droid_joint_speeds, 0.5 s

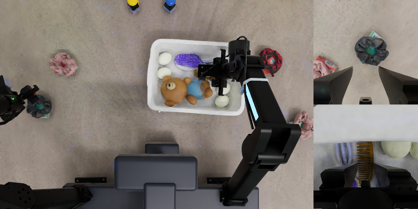R joints -1 135 97 -49 -13 -88, 448 -225 23, 5 20 -98, -100 6 -4, 35. L joints 31 113 85 -57 0 -3, 324 459 121, 8 5 -100, -59 81 -1, 52. Camera 304 16 853, 2 -1 -100, 1 -100 2

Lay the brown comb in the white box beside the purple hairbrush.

[0.00, 0.01, 0.00, 0.00, 0.00, 0.00, 0.43, 0.00, 0.00, 0.00, 0.00, 0.00, 0.00, 0.36]
